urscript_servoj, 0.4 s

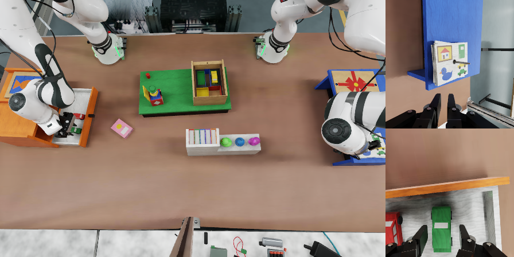R joints -4 19 -8 -130 5 149 -97, 522 -643 49, 0 0 -100, 99 -14 0, 50. L joints 12 29 -20 -86 58 99 155, 687 681 293, 0 74 -67, -1 67 74, 14. Camera 853 32 1049, -32 -1 -95, 0 100 -1
servoj([-0.0727, 0.3394, -0.1457, -2.2689, 0.0948, 2.5994, -1.6978]) # right
rq_move(113) # right
servoj([0.2155, 0.5085, -0.3527, -1.4971, 1.0188, 1.7271, 2.7032]) # left
rq_move(216) # left

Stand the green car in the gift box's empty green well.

servoj([-0.0724, 0.3331, -0.1459, -2.2777, 0.0980, 2.6005, -1.6982]) # right
rq_move(255) # right
